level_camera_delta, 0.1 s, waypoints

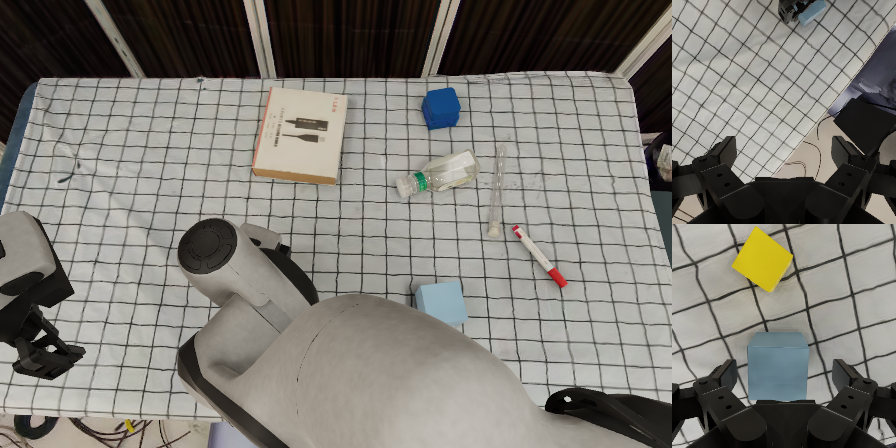R -144 787 149, 1 100 -2, 94 -2 -34, 85. L -340 537 82, -1 100 0, 57 0 -82, 85. Camera 831, -1 93 36, 100 1 0

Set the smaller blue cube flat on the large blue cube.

R495508503502502501500 L500500500500501499500
